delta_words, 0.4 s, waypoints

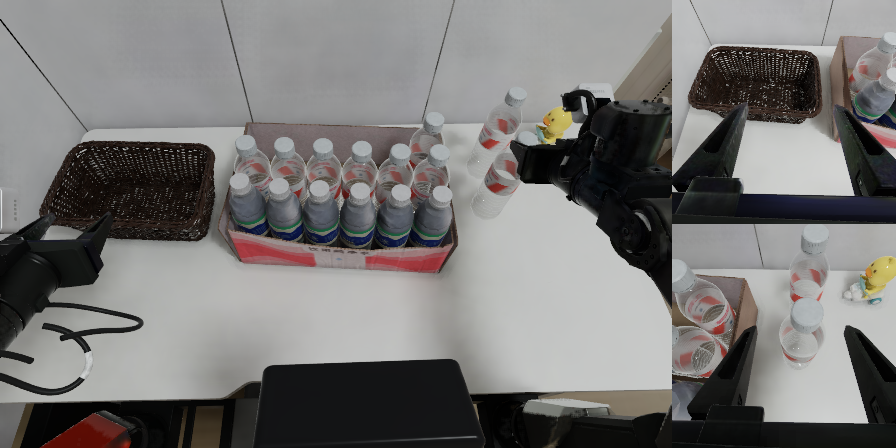R 302 456 396, -4 50 86, 100 0 4, 65. L -311 410 239, -1 42 91, 100 -1 1, 65. Camera 708, 0 87 49, 100 0 0

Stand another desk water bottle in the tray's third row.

R right 8 near 4 tipaway 1 cw 1 open 1 L right 0 tipaway 0 open 1
